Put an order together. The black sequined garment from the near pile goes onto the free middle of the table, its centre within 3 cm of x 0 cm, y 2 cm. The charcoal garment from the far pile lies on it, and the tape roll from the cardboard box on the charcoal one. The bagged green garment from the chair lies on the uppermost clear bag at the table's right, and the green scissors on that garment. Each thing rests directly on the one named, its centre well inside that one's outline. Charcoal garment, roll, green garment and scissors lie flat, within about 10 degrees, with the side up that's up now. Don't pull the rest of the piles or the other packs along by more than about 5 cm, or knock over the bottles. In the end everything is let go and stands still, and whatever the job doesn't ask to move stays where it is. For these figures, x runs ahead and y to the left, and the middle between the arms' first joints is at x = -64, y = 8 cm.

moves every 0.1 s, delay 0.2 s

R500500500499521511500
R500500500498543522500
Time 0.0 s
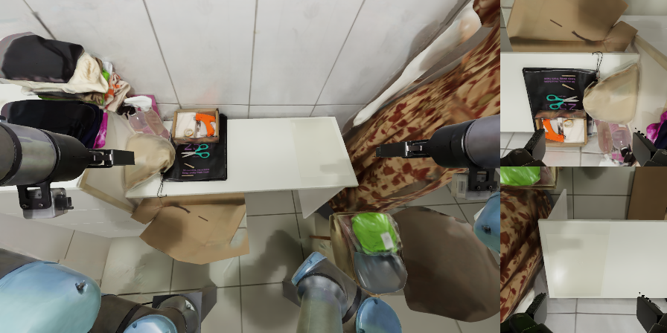C563 R591596310497589546400498497088 L428598303497589546400500495087

R500500500498558530500
R500500500498557530500
R500500500498557530500
R500500500498558530500
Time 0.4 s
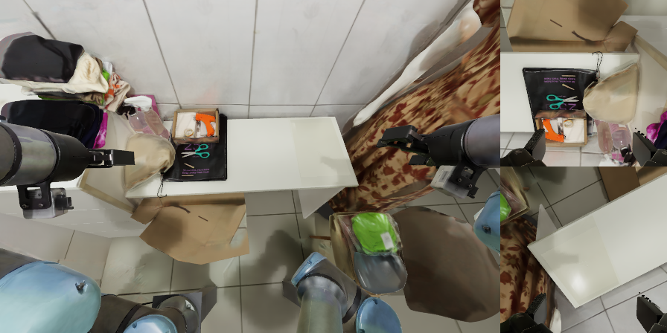C563 R591596310498589546420470552088 L428598303497589546400500495087

R500500500498558530500
R500500500498557530500
R500500500498557530500
R501500500498557530500
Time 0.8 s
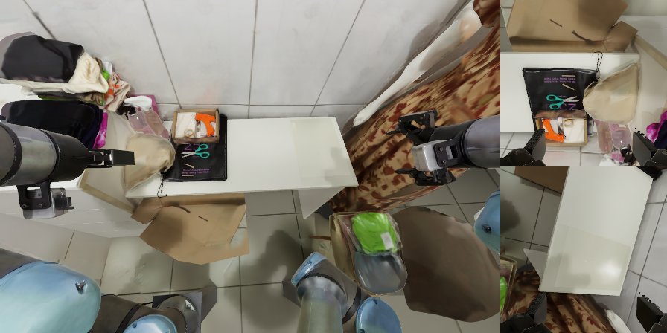C563 R591597310498588547491453588088 L428598303497589546400500495087

R501500501498536519500
R501500501499515508500
hold
hold
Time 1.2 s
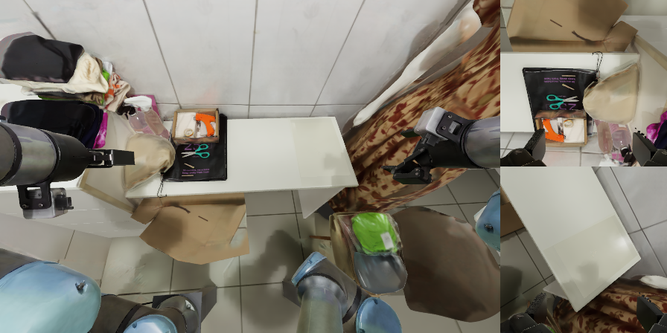C563 R591597310497589546546460579088 L428598303497589546400500495087

hold
R503504501500501500500
R512517503498504500500
R525536506495509499500
R537555507492514499500
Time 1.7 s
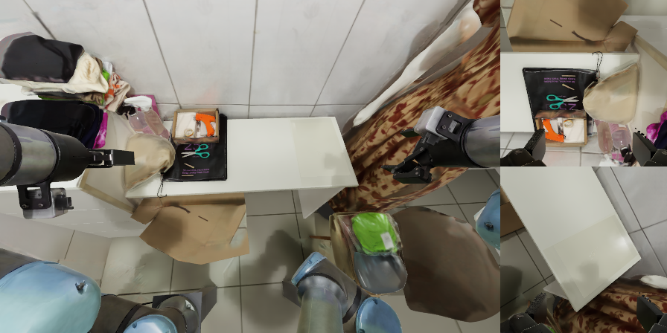C563 R592598311498589546547460579088 L428598303497589546400500495087

R543571505491518498500
R545582500491521497500
R545589493491523495500
R541591486491524495500
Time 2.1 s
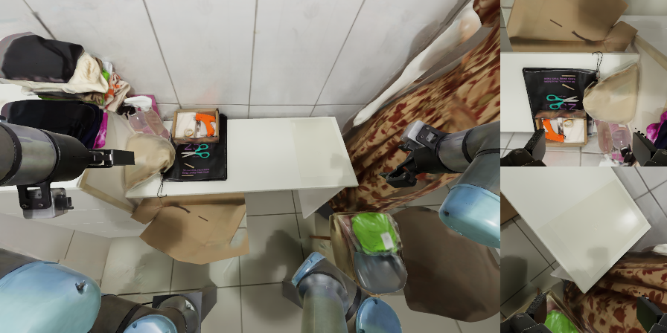C563 R609626312511593534565467569088 L428598303497589546400500495087

R535589478491525494500
R528583471492524494500
R521574466493523493500
R514563465494520493500
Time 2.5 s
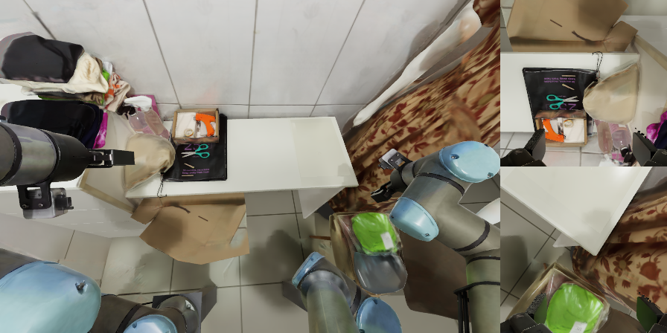C563 R620655305525595519579468552088 L428598303497589546400500495087

R509549467496517493500
R505535473497512495500
R502521482498508497500
R501509491499504499500
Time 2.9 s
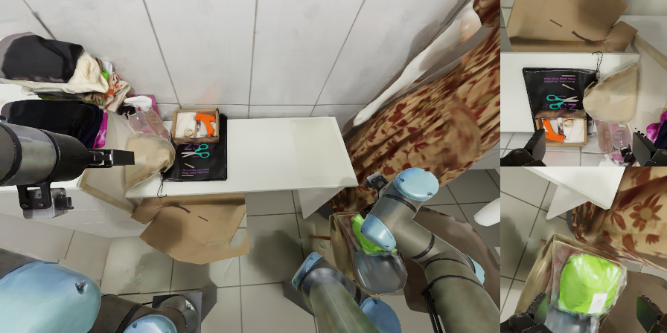C563 R624674293536593507586464535088 L428598303497589546400500495087

R500502497
hold
hold
hold
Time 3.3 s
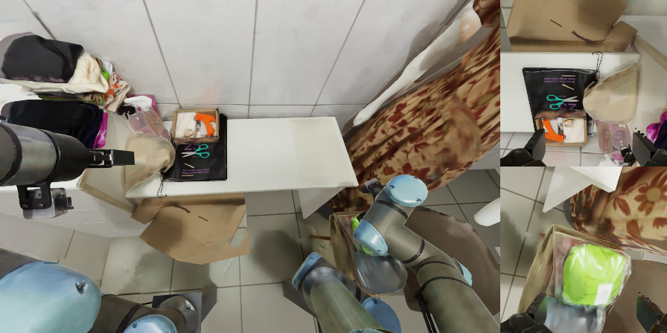C563 R624676291537593505587464533088 L428598303497589546400500495087

R502502501
R505507503500502500500
R510515506501504499500
R515522508501506499500
R519529509501507499500
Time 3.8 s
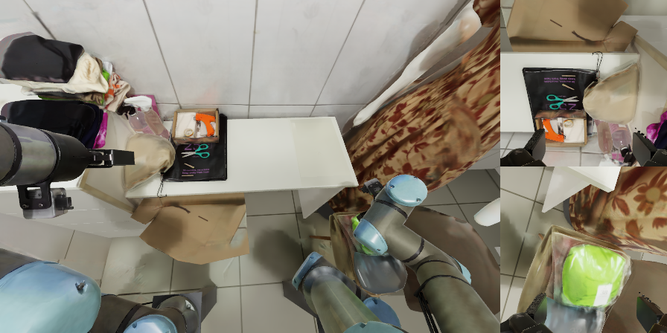C563 R626679292537593505588463531088 L428598303497589546400500495087

R521536508501509499500
R522542507502510498500
R521547504502511498500
R519551500502511498500
